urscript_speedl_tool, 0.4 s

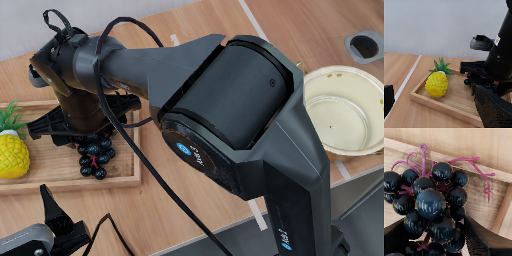R -163 619 309, -9 99 7, 93 6 35, 61. L -220 501 143, -39 28 88, 90 -6 42, 92. Camera 654, 0 89 46, 100 0 0

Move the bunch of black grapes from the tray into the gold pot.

speedl(in_tool([0.000, 0.000, 0.000, 0.00, 0.00, 0.00]), a=5) # right
rq_move(125) # right
speedl(in_tool([0.000, 0.000, 0.000, 0.00, 0.00, 0.00]), a=5) # left
rq_move(0) # left
